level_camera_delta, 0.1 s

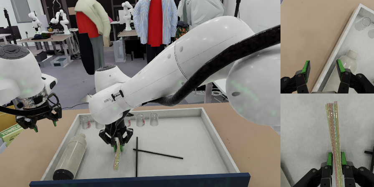R -123 530 579, 0 100 0, 100 0 -2, 16. L -383 398 570, -20 91 37, 88 0 48, 55. Camera 556, -3 45 89, 100 7 0

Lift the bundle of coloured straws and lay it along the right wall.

R508480499499500500485 L500500500500500500501
